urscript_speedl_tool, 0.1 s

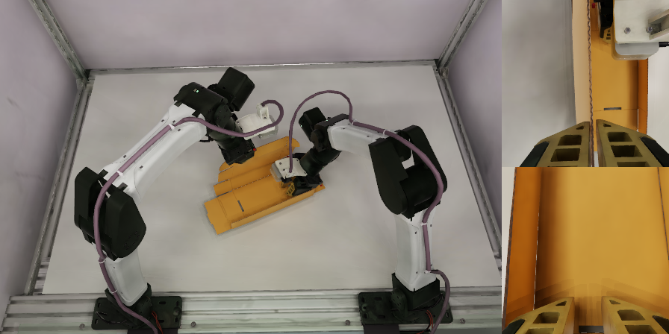R 71 925 447, -56 79 -26, -41 0 91, 17. L -35 761 458, 30 95 13, 42 -1 -91, 1. Camera 943, -2 87 48, 100 3 0

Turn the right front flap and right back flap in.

speedl(in_tool([-0.010, -0.001, 0.016, 0.00, 0.00, 0.00]), a=5) # right
rq_move(212) # right
speedl(in_tool([0.000, 0.000, 0.000, 0.00, 0.00, 0.00]), a=5) # left
rq_move(255) # left
